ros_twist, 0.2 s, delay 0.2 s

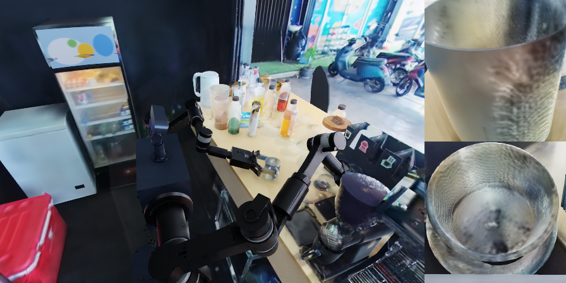R 780 -345 70, 61 -41 -67, -56 -83 -1, 79. L 549 -22 52, 90 -36 -25, -37 -93 0, 82. Base. Camera 56 -686 753, 23 78 -58, 96 -28 0

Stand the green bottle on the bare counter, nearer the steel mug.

right_twist: {linear: {x: -0.069, y: 0.047, z: 0.047}, angular: {x: 0.00, y: 0.00, z: 0.00}}
right_gripper: {position: 0.081}
left_twist: {linear: {x: -0.077, y: 0.048, z: 0.163}, angular: {x: 0.21, y: 0.44, z: 0.06}}
left_gripper: {position: 0.084}
cmd_vel: {linear: {x: 0.000, y: 0.000}, angular: {z: 0.00}}
